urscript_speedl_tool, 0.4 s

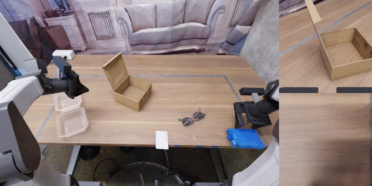R 481 592 343, 1 96 28, 100 0 -4, 74. L -243 456 454, 65 42 63, 70 -1 -72, 0. Camera 622, -1 72 69, 100 1 0

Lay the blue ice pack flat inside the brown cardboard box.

speedl(in_tool([0.001, 0.000, 0.000, 0.00, 0.00, 0.00]), a=5) # right
rq_move(0) # right
speedl(in_tool([0.000, 0.000, 0.000, 0.00, 0.00, 0.00]), a=5) # left
rq_move(255) # left
